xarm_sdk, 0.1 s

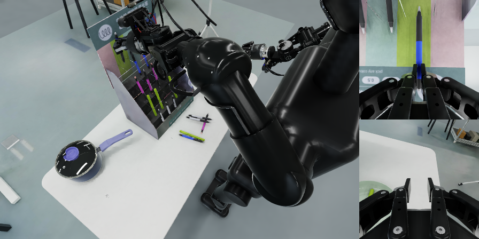R 358 -426 207, 87 -9 -49, 5 -96 27, 30. L 639 73 442, 91 -10 -40, 10 99 -1, 8. Camera 103 451 860, 32 -45 -84, -82 -58 0
right.set_servo_cartesian([358.0, -425.7, 207.4, 150.8, -56.1, 27.8])
right.set_gripper_position(289)
left.set_servo_cartesian([639.2, 73.3, 441.8, -178.5, 66.5, 175.6])
left.set_gripper_position(81)

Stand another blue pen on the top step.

right.set_servo_cartesian([357.9, -425.6, 207.3, 150.8, -56.1, 27.8])
left.set_servo_cartesian([634.7, 71.1, 392.0, -178.7, 61.3, 175.3])
left.set_gripper_position(0)
